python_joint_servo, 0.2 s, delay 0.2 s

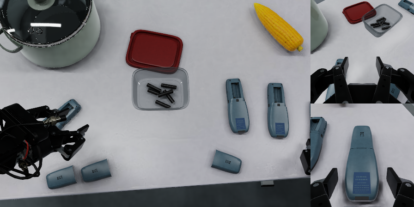R joints -10 -49 41 86 -110 -22 -15, 324 -410 22, 82 -4 -57, -5 -100 0, 75. L joints -87 48 53 -111 88 22 13, 344 204 121, 55 -45 -71, -63 -78 0, 59. Camera 147 11 877, 30 1 -95, 2 -100 -1
right.servo_j([-0.170, -0.857, 0.712, 1.501, -1.923, -0.390, -0.267])
right.gripper.move(0.075)
left.servo_j([-1.522, 0.841, 0.929, -1.934, 1.540, 0.383, 0.231])
left.gripper.move(0.059)

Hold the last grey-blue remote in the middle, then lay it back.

right.servo_j([-0.161, -0.848, 0.710, 1.493, -1.922, -0.384, -0.265])
right.gripper.move(0.072)
left.gripper.move(0.060)
